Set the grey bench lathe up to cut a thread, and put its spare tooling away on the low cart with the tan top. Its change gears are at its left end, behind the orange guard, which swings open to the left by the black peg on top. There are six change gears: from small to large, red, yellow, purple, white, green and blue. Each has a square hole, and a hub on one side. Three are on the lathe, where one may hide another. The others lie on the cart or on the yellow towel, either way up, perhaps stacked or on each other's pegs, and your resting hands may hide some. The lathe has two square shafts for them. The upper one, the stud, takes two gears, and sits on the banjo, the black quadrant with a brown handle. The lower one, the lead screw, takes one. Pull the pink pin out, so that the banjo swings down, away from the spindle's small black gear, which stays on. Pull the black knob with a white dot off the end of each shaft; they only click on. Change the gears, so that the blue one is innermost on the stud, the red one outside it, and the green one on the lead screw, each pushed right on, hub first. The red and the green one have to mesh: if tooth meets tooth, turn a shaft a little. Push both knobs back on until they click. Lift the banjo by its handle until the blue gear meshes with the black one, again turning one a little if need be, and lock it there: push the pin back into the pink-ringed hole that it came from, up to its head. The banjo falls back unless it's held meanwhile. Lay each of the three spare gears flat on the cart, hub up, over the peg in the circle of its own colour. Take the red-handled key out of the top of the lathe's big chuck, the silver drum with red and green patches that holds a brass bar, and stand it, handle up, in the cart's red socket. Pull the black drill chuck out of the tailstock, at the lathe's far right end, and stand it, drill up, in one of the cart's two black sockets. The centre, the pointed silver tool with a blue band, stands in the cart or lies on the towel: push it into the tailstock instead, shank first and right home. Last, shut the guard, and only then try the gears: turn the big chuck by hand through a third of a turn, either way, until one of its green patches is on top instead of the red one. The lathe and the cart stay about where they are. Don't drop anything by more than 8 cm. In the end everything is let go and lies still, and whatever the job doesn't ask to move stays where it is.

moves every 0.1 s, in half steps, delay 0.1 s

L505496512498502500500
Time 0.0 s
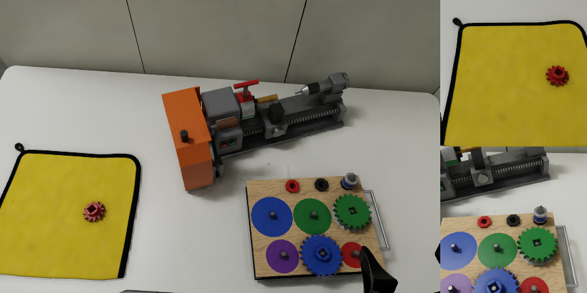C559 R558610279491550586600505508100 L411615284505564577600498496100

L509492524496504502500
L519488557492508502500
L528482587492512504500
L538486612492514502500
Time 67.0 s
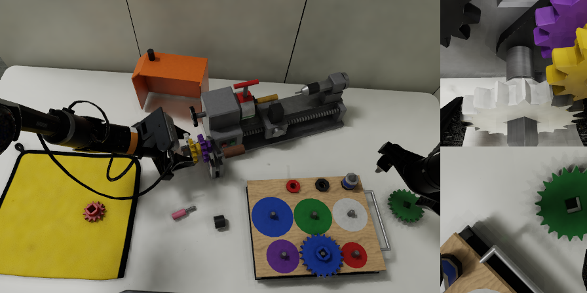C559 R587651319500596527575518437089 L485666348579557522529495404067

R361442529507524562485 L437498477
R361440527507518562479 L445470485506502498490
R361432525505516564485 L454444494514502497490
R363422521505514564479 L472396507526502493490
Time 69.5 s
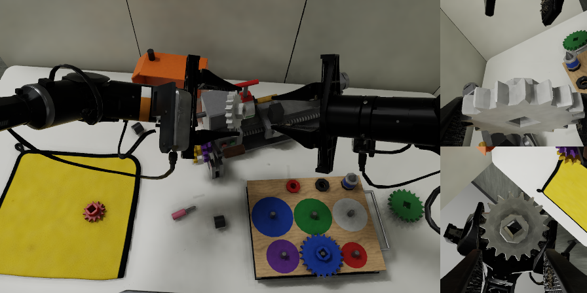C559 R520605329420543541502571429038 L509613334597525507495547412067

L502496492
L502496492
L502496494
L502496494
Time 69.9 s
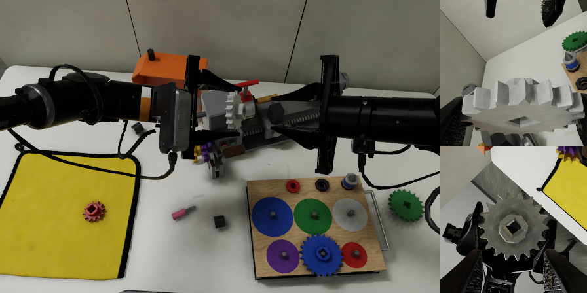C559 R520605329420543541502570429038 L509613333597525507494547412067

L502498496
L500498498
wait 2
R492502502496502500500
R484506507492502500500
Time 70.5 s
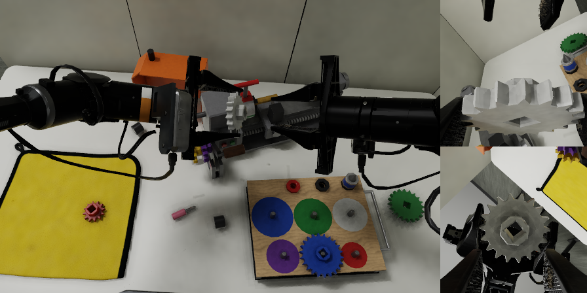C559 R520605328419543540502570428038 L509613333597524506494547412067

R471512513484506503500
R467518520482508503500
R469522524482508501500
R473522525488506501500
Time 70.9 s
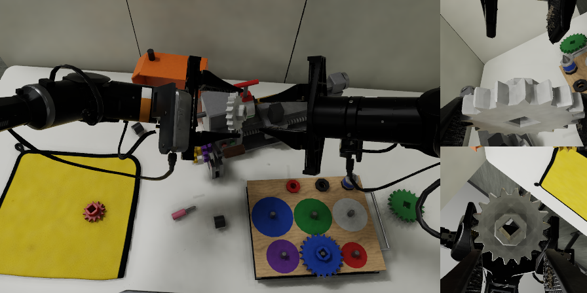C559 R515606328419545538499564423038 L509612333597524506494546412067

R479518523494506498500
R483516523
R485512521
R487512521
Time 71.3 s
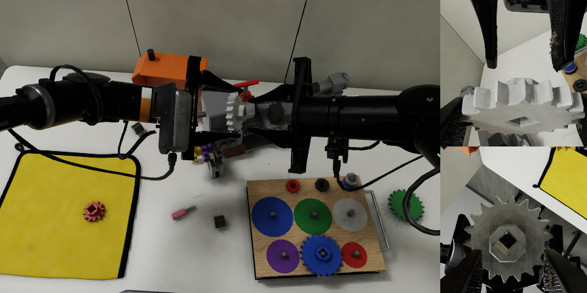C559 R511608330420546538498560420038 L509612333597524506494546412067

R491510518
R491510518
R491510518
R493508518
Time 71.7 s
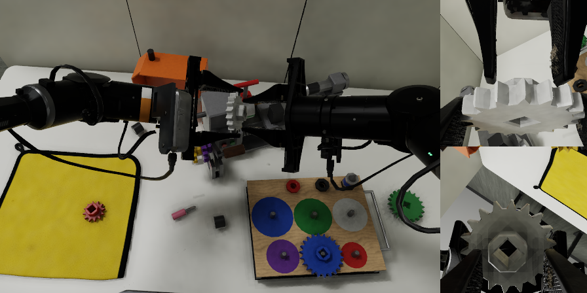C559 R509610331420546538497560420038 L509612333597524506494546412067

R495506516
R499504514
R499504512
R501504512
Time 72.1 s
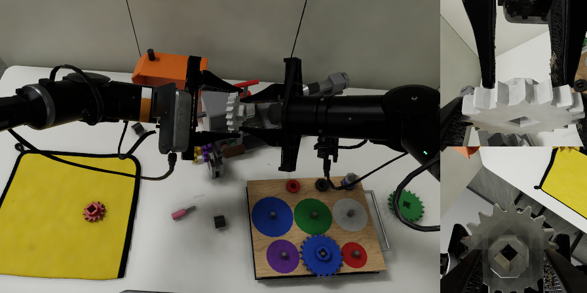C559 R508610331420546538497560420038 L509612333597524506494546412067

R501504512
R501504512
R501504512
R501504512
R500504510
R500504506
hold
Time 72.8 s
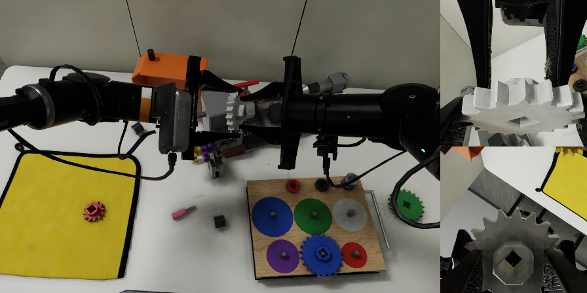C559 R508610333420547538497560420038 L509612333597524506494546412067

hold
hold
hold
R500500500500500500461
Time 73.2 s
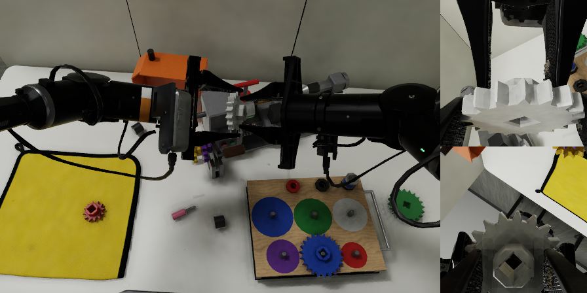C559 R508611333421547539497560420038 L509612333597524506494546412067

R500500500500500500461
R500500500500500500476
R500500500500500500476
R500500500500500500476
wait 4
L500500500500500500516
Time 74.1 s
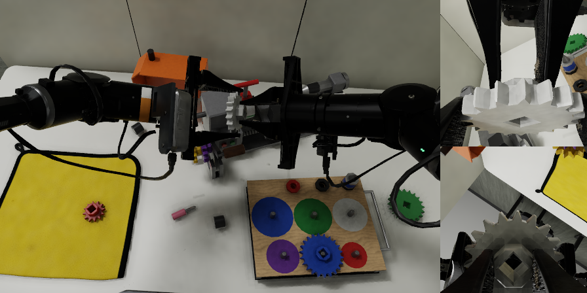C559 R508611333421547539497560420025 L509612333597524506494546412067

L500500500500500500516
L500500500500500500513
hold
hold
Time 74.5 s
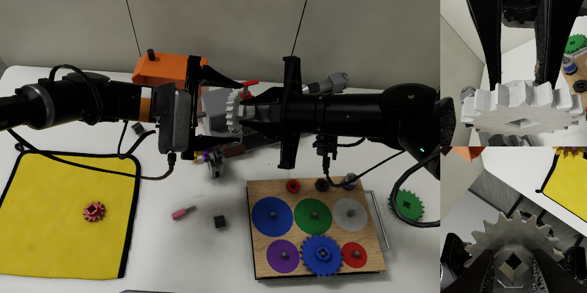C559 R508611333421547539497560420025 L509612333597524506494546412081

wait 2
R502496498 L488498501
R506496498 L476496499
R514492493 L450490496
R521488489 L428488494
R535502482507494488490 L434490493
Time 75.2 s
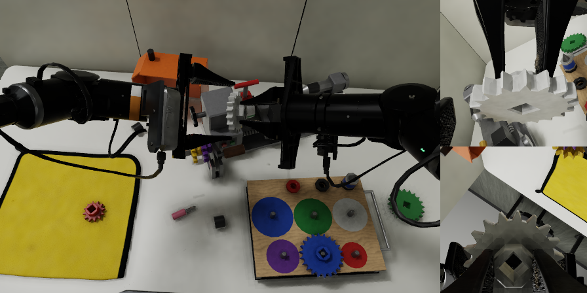C559 R508611333421547539497560420025 L506611333597524506494547412081

R545518478515488475490 L450494492
R559546471528478457490 L474498493
R569570469533470442490 L490502492
R576580464537462434490 L498504494
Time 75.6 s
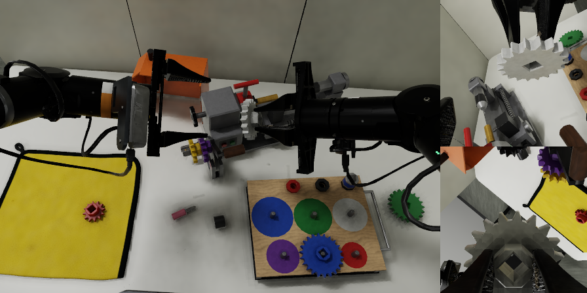C559 R515613332424552539507566425025 L496609333597524506494547412081

R580580466537460432490 L498504496
R587574468537456432490 L498504498
R589572468535454434490 L500504498
R591566468531450434490 L500504498
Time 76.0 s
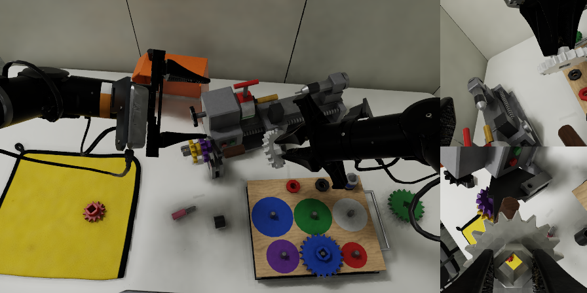C559 R528627325439572534552568449025 L496608332597524506494547412081

R592564465529448435490 L500504498
R592558463527446435490 L500504498
R594554461525442437490 L500504498
R594548461519440437490 L500504498
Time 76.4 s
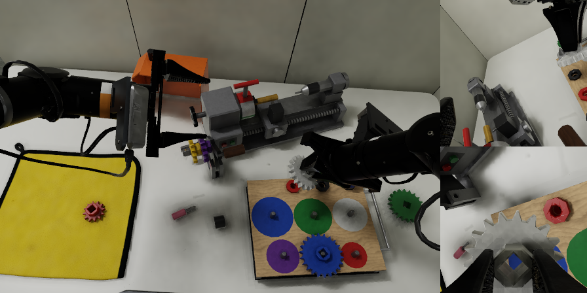C559 R540636321454583530581554475025 L496608332597524506494547412081

R594544461517438439490 L500504498
R592540461513436441490 L500504498
R590536462511436441490
R579536468508444452490
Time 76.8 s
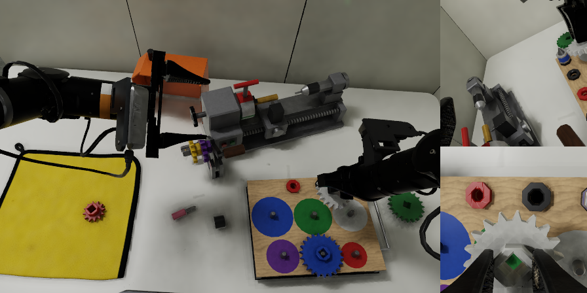C559 R555645314474593525596522516025 L496609332597524506494547412081

R567540473506454460490
R543534482503472476490
R526530491501488486490
R514520495502498494490
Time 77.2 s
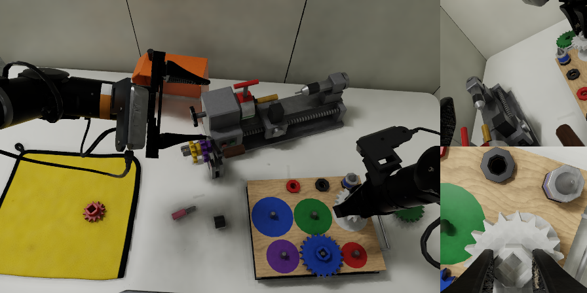C559 R563650311486596524592504540025 L496609332597524506494546412081

R510514496
R510508494
R510506494
R508506494
